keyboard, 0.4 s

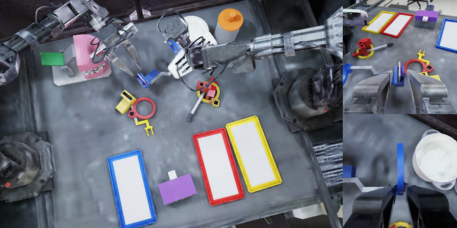R 33 776 379, -25 86 45, 76 -11 64, 7. L -113 753 325, 58 54 -61, -76 9 -64, 21. Camera 887, 0 97 24, 100 1 0

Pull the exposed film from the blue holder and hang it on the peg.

R> x7 L> d13 f12 s12 l1
